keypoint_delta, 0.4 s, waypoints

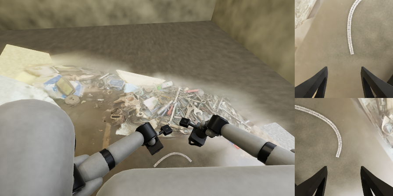R 232 699 382, -20 97 14, 54 -1 84, 48. L 33 704 346, 23 96 15, 50 1 -86, 48. Base. Camera 891, -1 71 70, 100 1 0

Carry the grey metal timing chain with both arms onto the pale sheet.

R502603497504501486503502497 L514599499495499495506501491 B500500500
